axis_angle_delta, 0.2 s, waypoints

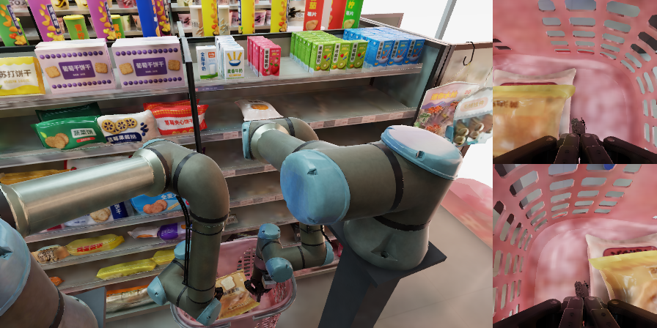R 276 -159 -716, -17 19 -97, 13 98 17, 0. L 294 19 -717, -20 -16 -97, 7 98 -17, 0. Camera -254 84 343, 76 -28 -59, -35 -94 0

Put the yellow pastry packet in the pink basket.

right position: -0.3 -0.6 0.2; rotation: -0.96 0.22 0.20 4.8
left position: 0.0 0.7 0.4; rotation: 0.97 0.13 -0.20 3.1; gripper: 0.0
